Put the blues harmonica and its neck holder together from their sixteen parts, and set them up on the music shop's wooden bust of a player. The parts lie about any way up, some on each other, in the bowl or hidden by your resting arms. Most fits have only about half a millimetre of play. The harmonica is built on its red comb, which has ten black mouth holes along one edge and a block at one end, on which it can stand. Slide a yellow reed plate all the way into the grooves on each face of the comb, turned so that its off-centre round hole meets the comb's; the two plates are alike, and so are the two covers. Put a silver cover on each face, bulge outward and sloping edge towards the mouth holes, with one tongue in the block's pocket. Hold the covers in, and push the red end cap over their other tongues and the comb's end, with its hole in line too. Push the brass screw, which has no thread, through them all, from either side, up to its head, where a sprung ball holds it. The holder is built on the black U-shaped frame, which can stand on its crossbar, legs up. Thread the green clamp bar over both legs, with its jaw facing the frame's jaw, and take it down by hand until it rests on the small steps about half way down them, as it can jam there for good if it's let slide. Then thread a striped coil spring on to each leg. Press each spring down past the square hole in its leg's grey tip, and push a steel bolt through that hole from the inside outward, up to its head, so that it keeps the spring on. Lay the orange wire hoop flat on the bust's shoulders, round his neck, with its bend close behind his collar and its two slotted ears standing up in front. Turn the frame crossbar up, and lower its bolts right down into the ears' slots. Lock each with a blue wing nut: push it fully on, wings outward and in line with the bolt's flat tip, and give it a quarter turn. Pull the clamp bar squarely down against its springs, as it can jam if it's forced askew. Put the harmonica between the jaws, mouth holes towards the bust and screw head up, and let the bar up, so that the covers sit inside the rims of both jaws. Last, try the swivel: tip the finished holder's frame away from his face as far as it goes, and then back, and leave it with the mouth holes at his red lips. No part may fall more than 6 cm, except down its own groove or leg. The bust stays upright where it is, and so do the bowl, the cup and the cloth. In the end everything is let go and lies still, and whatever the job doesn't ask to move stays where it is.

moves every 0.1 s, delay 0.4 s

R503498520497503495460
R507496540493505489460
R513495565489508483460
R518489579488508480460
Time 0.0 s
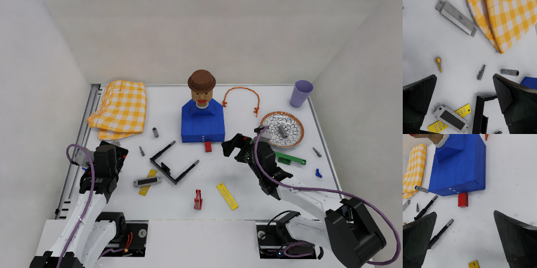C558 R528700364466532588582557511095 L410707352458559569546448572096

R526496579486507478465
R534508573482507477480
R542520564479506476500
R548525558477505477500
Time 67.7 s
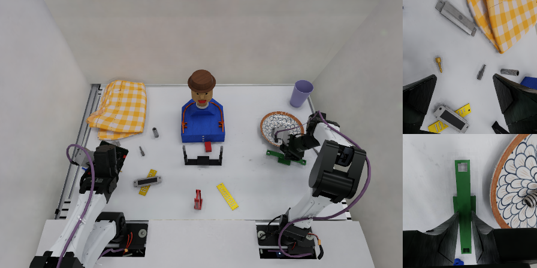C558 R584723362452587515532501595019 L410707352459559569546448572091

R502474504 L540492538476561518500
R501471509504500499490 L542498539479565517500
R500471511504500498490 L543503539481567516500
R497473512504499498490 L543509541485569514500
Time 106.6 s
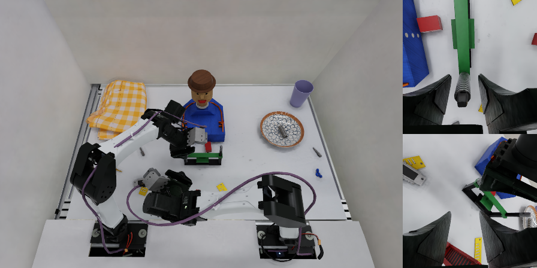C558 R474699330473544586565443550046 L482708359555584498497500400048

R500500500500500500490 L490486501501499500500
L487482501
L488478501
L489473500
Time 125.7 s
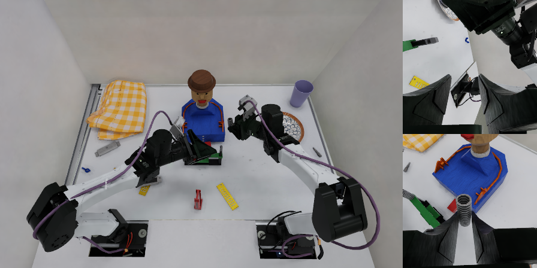C558 R524687377430534563569512571020 L507677345585526546538409481048

R486479485514492508490 L500505499
R487480484513492507490
R488481484513493507490
R489481484512493507490
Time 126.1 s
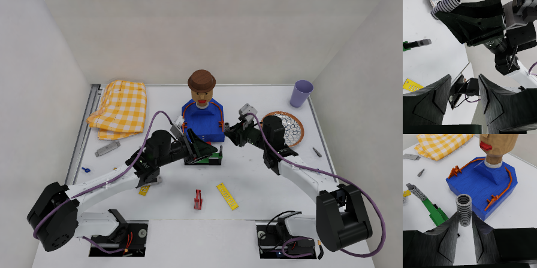C558 R520685371423520561563508577020 L507676345586522546534408481048

R490483483512493507490
R491483484511493507490
R491484484511493507490
R491486488510494506490
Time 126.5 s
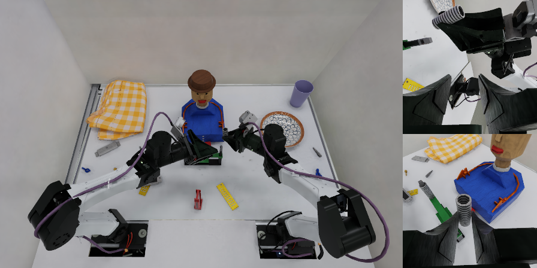C558 R518686366419513558559506581020 L507677345586522545533407482048

R492489491510495505490
R493492495508496504490
R493496498507497504490
R493494500506498503490
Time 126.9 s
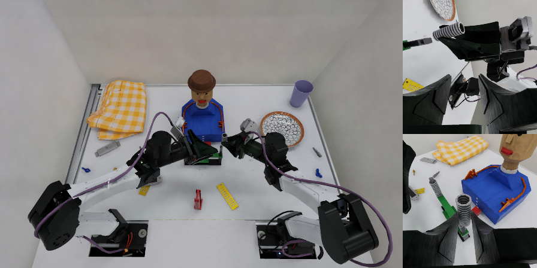C558 R517686361416508554555504584020 L507677345586521545533407481048

R493493502505498502490
R494491502505498502490
R495492502504498502490
R495492502504498502490
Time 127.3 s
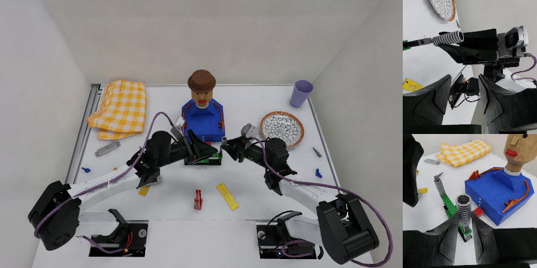C558 R517688358415504553553502585020 L507677345586522545533407481048

R495493502503498502490
R495494502503499501490
R496494501
R497493501
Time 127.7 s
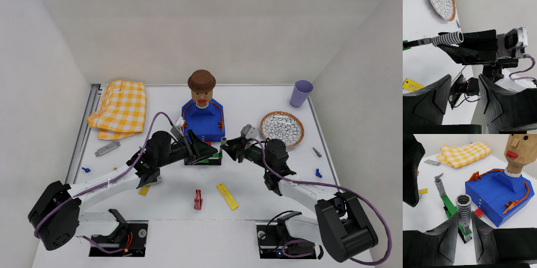C558 R516687358415502553553501585020 L507677345586522545533407482048

R499494503
R500495503
R500496503
R500496503
